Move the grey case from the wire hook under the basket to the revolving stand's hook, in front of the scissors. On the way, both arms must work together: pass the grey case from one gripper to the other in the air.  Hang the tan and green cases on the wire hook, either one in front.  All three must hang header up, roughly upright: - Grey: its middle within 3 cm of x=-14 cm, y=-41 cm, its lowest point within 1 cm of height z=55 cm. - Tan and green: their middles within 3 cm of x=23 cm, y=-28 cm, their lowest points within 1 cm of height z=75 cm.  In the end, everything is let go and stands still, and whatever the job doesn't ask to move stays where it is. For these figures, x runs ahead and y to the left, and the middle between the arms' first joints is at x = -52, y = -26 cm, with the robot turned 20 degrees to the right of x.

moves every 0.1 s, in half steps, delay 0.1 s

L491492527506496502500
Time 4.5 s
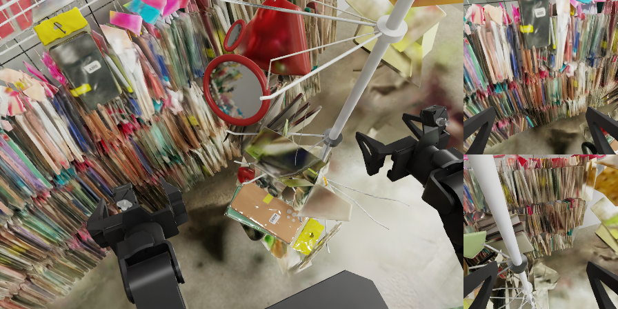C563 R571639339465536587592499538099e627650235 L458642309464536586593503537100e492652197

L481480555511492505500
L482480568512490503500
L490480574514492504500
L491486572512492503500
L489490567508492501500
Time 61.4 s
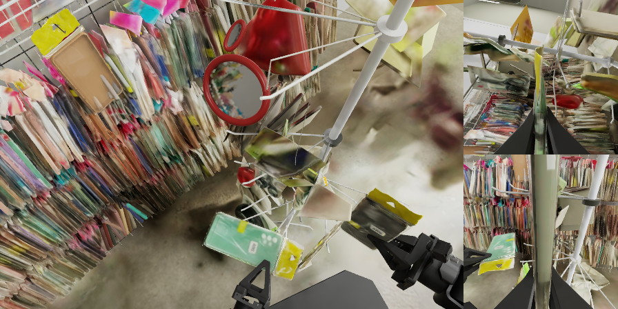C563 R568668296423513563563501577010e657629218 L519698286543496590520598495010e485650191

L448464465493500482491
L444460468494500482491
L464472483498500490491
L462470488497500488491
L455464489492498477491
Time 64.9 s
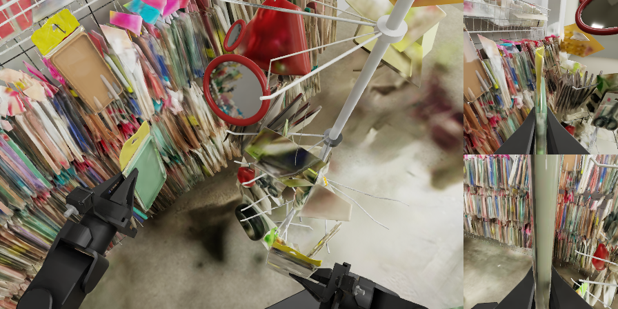C563 R530681280411514543544500590010e634645224 L460636316539505592592497462010e437619197

R424504531500506504491 L463434552494496484491
R442496519 L476454536498498490491
R453500528499508502491 L480464533498498490491e499502528
R453508543498516499491 L476460537492496483491e500502535
R435502557498518504491 L467434551495496481491
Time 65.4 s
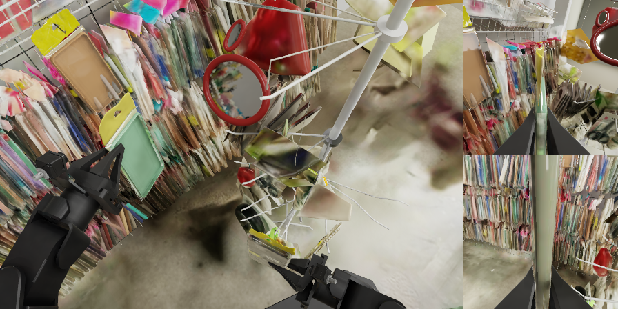C563 R520684287414515549549500587010e624649226 L455626323539509592591483463010e435617203

R452492543500512504491 L483442541501498487491
R462498543502512501491 L481456540500496489491
R461508551500516500491e452512536 L482464542493498482491
R445506557498518504491e439514548 L479448554495498481491
R439494557501510503491 L476450557499498487491
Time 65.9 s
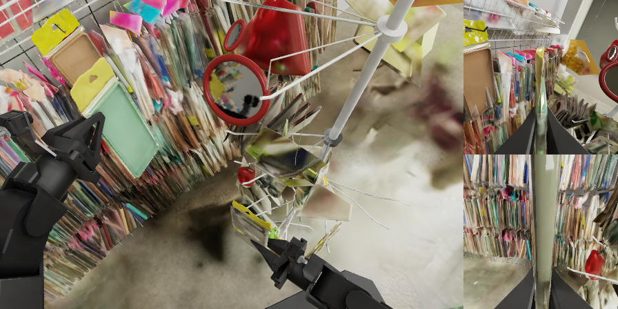C563 R513686298421515560561500579010e612652230 L450616330538509592589470466010e433615210

R451498544498508504491 L478478552498500490491
R465502537498510504491 L480494548496500490491
R478502526497508501491 L488496534497498492491
R493500517e501502533 L488500528
R503498512e516502535 L491508527
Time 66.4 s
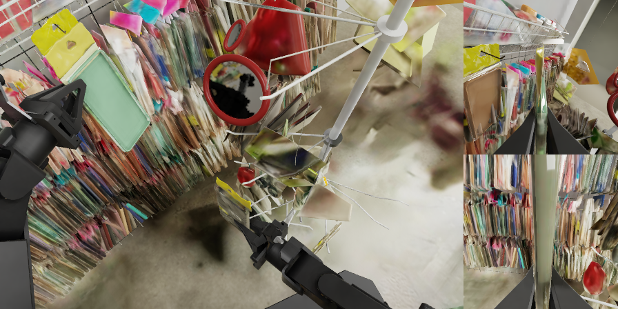C563 R504686309427514567568501573010e602654239 L443608340538508592587463468010e432612220

R503500508505494498491 L488510529
R509504510 L495506522
R505502509 L497504518
R507500509 L499504519
R510502513e517500527 L494504524
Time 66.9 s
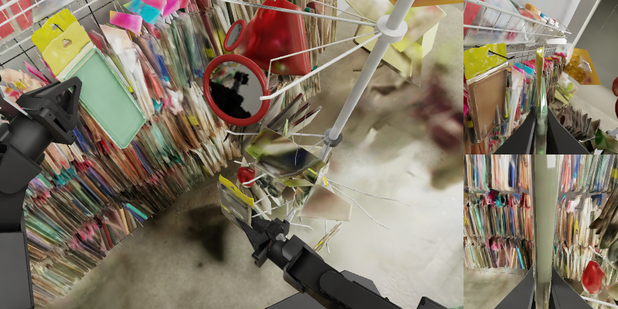C563 R505687310426514566567501574010e604654242 L440610343538508592587462468010e433612223

R512502514e518500529 L496504524
R506500511505496498491 L494504524
R500496506 L499504519
R497498503 L503502514
R497498503 L508500512
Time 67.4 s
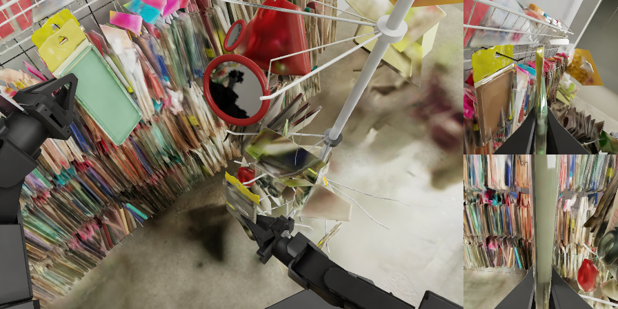C563 R508687311427514567568500574010e607654245 L438611345537508592587462468010e433611226

R497498503 L509498510
R497498503 L508498512
R497498503 L509498510
R497498503 L507498509
R498498504 L502498505
hold
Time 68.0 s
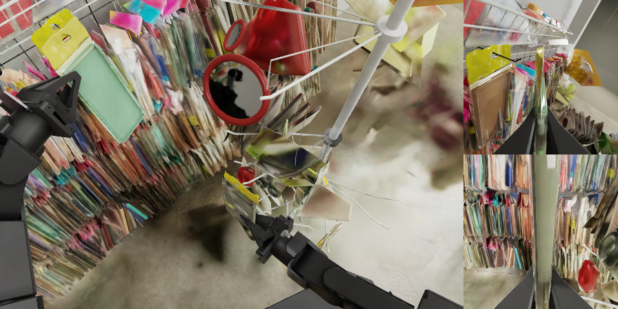C563 R507687312427513567567500574010e607654246 L439611346538508592587462468010e433611227

hold
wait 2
L506504507
L510508513
L509508510
L501506509
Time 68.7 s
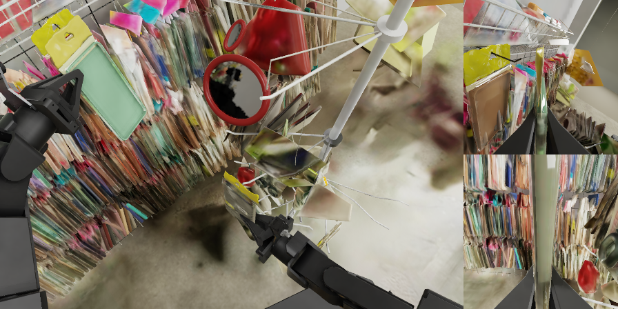C563 R507687312427513567567500574010e607654246 L440611348538508592587462468010e434611228

L492504509
L489504511
L492506509
L490508509
L487506510
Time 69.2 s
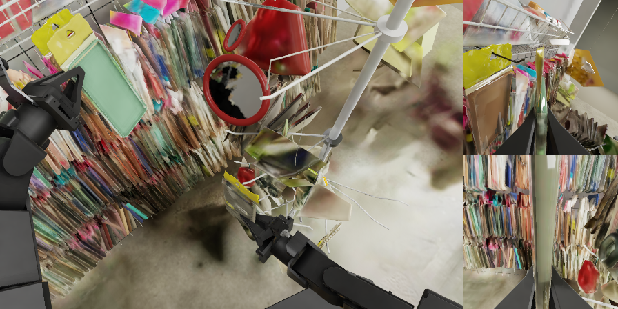C563 R507687312427513567567500574010e607654246 L439612350538507592586462467010e434611231

L491504507
L495502502
hold
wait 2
L497504503
L492506508
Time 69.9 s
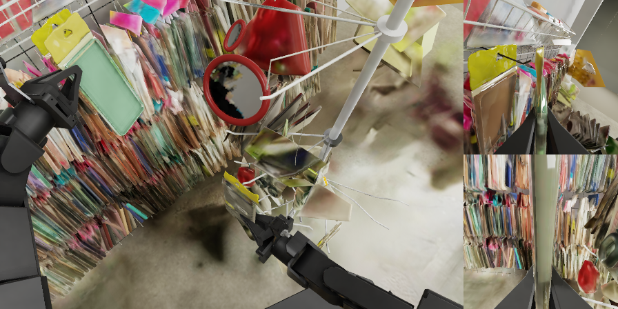C563 R507687312427513567567500574010e607654246 L438613351538507592587462468010e434610233

L491506507
L490504509
L490506509
L489508511
L489508511
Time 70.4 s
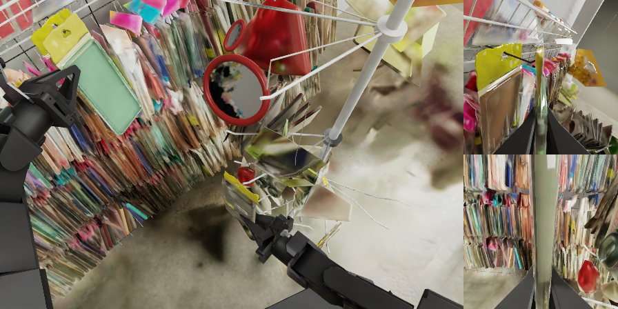C563 R507687312427513567567500574010e607654246 L436615353538508592587462467010e435609235

L492506508
L492506508502500501491
L492506508
L490508509
L488506508503498503491
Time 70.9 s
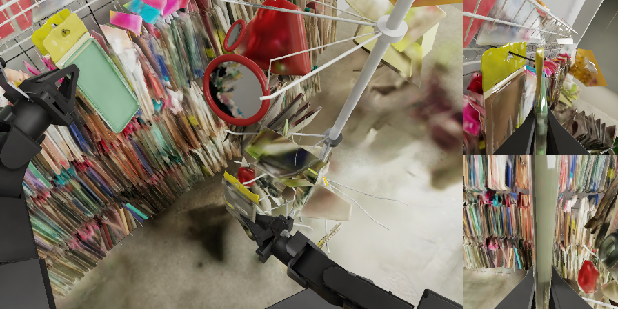C563 R507687312427513567567500574010e607654246 L435616355539507592587463466010e435608238

L490506509508498508491
L489506511507498505491
L489508511507500505491
L486508512508500508491
L485508511504498506491
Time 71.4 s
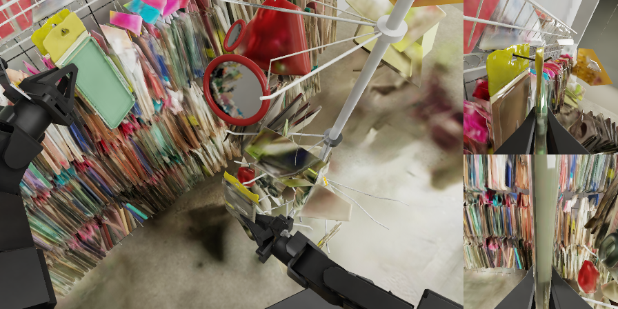C563 R507687312427513567567500574010e607654246 L433618357539503592589471464010e435606242

L485508511505496504491
L487508510508498506491
L489510511507500505491
L491504507
L492502503
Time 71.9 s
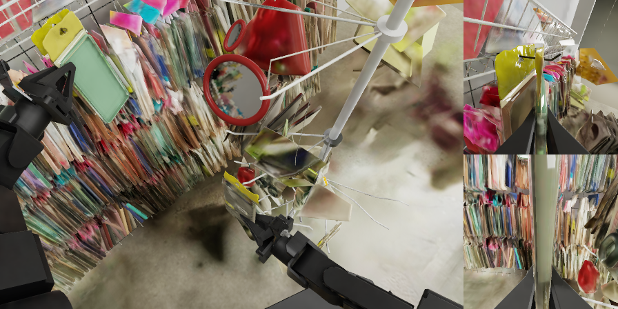C563 R507687312427513567567500574010e607654246 L431619359538499592590479462010e436602247

hold
hold
hold
hold
R504504502 L498500499500498500516
R506508502 L498500499500500500516
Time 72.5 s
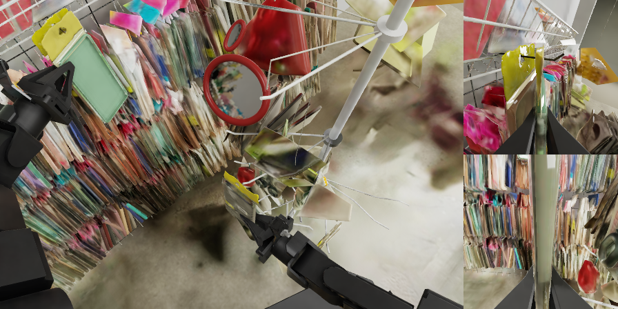C563 R507687312427513567567500574010e607654246 L430619359538499593590479463011e436602247

R509508504 L499500491500502500513
R511508505 L495502487
R510504507 L491500485
R512506507e513498516 L492500483
R513506510e514498519 L485502479
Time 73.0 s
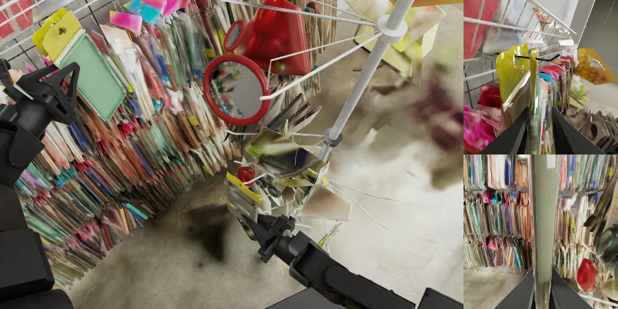C563 R509688312427513567567501574010e608654247 L432619359539499592590478462024e436602247

R510506507 L483500478
R507506503 L483500478
R507508503 L485496479
R509508504 L487496479
R512510507 L488496477
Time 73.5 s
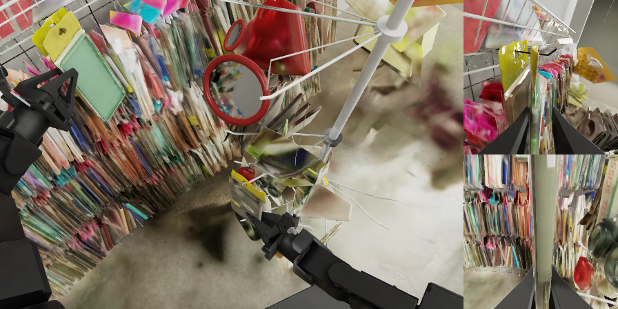C563 R511690314427513567567500574010e610654249 L431620356539499592590478461024e435604244

R514508508 L490496478
R512506507 L491496479
R515506511 L491496479
R517504511 L492494477
R517504511 L491494479
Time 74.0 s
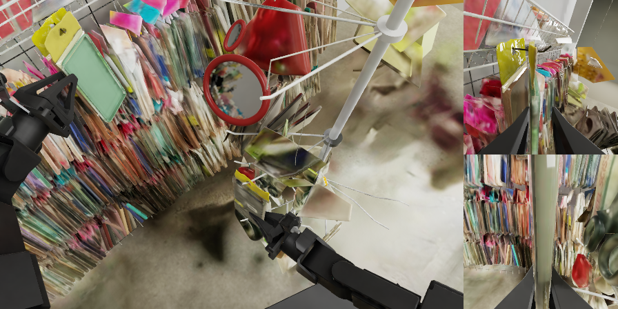C563 R513691314426513566567500575010e611654250 L431620353539499592590478462024e434606240

R517504511 L490496476
R515502511 L492494477
R515502511 L492496477
R516502513 L492496477
R516502513 L491494479
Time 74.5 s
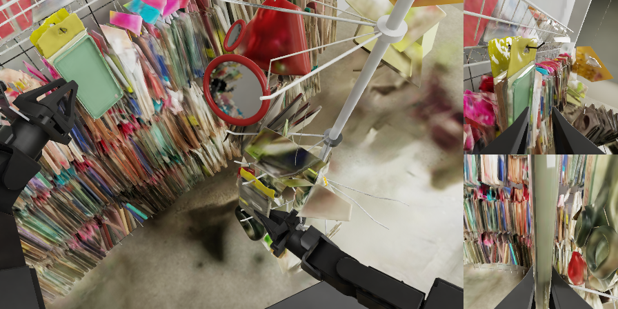C563 R516692316426514566567500575010e613653251 L432620350539499592590478462024e434607236

R514502513 L490494478
R517502511 L490494478
R517502511 L492494477
R517502511 L492494477
R511502509 L494496478
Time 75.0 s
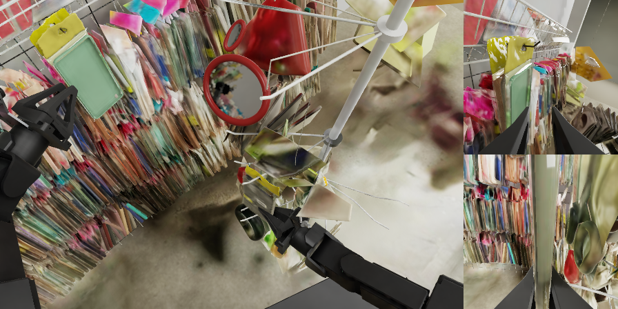C563 R518693317426514566567500575010e615653252 L432620347539499592590478462024e433609232

R505500504 L492494477
R503500503 L491494479
R503500503 L491494479
R503500503 L491494479
L492494477
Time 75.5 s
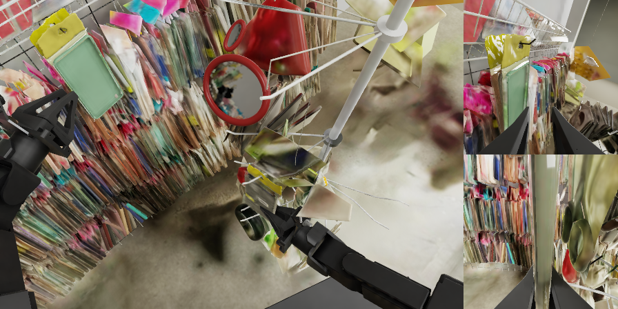C563 R519693318426513566567500574010e615653252 L433620344539499592590478462024e433610229

L490496483
L489494489
L491492492
L491492492
L491492492
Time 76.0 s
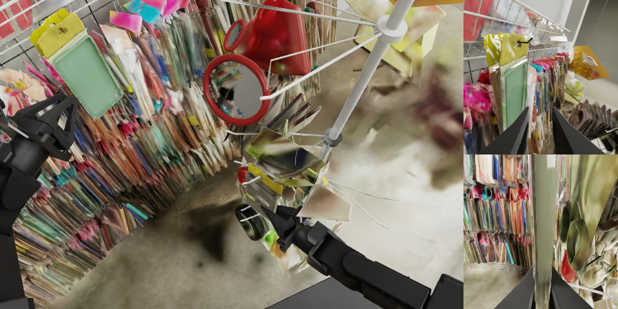C563 R520693318427513567567500574010e616653252 L433620343539499592590478461024e433610227

L491498492
L495500496
hold
hold
hold
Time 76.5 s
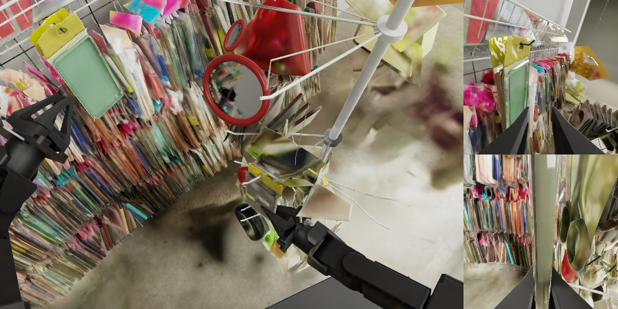C563 R520693318427513567567500574010e616653252 L432620342539499592590478462024e432610226

hold
hold
R500500500500500500516
R500500500500500500516
R500500500500500500513
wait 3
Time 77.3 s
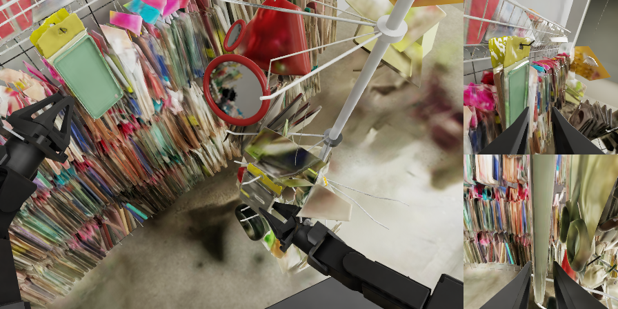C563 R520693318427513567567500574024e616653252 L432620342539499592590478462024e432610226

hold
R514498488
R525494476
R542490461
R552494455
R549494462
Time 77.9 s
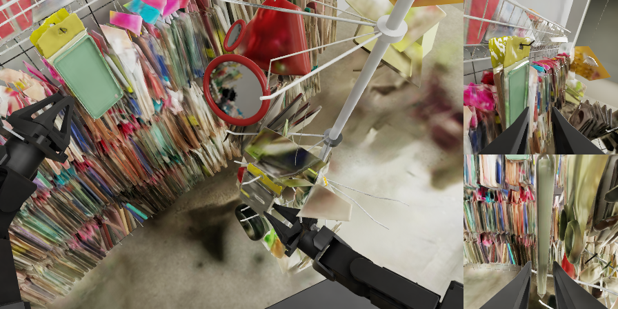C563 R523691314426513566567501574024e619652249 L432620342539499592590478462024e432610226

R536488472
R528486479
R526490479
R524496480
R520496483
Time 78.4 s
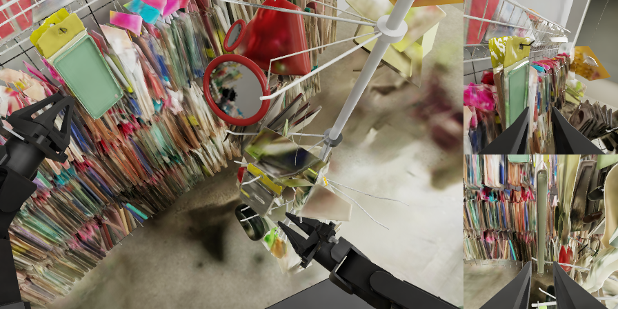C563 R530689309426512567567501574024e627650243 L432620342539499592590478462024e432610226

R520496484
R521496485
R521500485
R519500486
R513500490
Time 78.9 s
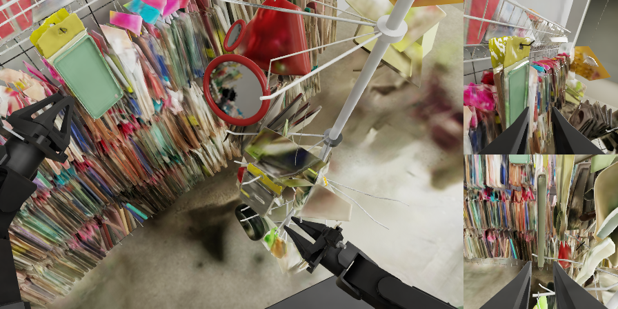C563 R532688307426513567567501574024e629649241 L432620342539499592590478462024e432610226

R509500493
R509502493
R509502493
R507502494
R503500497
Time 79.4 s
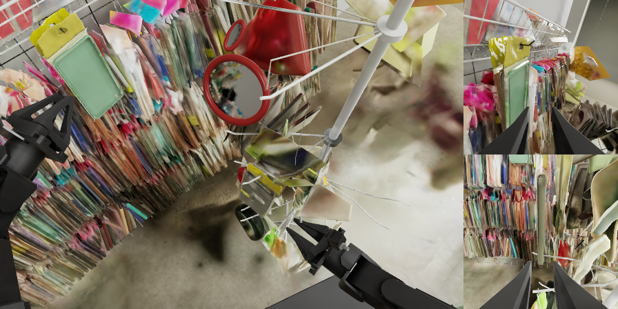C563 R534688306427513567567501574024e630649240 L432620342539499592590478462024e432610226

hold
hold
hold
hold
hold
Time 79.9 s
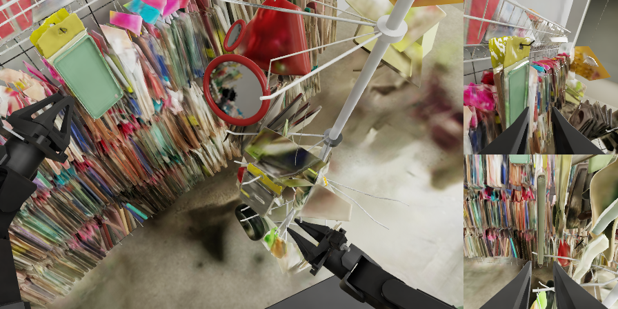C563 R534688305427513567567500574024e631649240 L432620342539499592590478462024e432610226

hold
hold
hold
hold
hold
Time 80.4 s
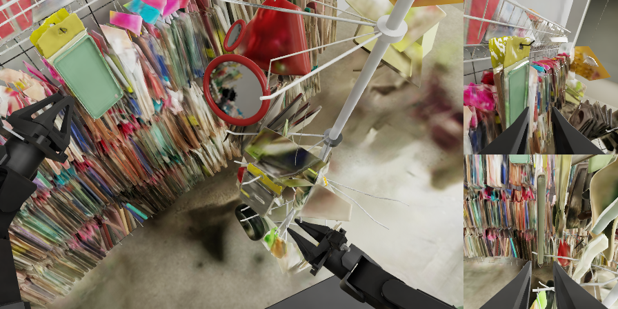C563 R534688305427513567567500574024e631649240 L432620342539499592590478462024e432610226

hold
hold
hold
hold
hold
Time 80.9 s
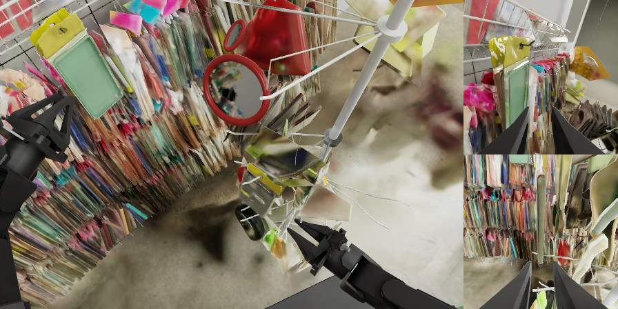C563 R534688305427513567567500574024e631649240 L432620342539499592590478462024e432610226

done
